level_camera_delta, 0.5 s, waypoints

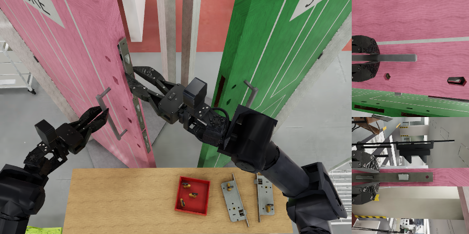R -114 586 412, -78 -2 62, 62 0 78, 20. L -234 805 423, 61 17 78, 79 0 -62, 14. Camera 1148, 0 90 44, 100 0 0

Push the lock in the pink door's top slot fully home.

R499500500499500500515 L500500500500500500486
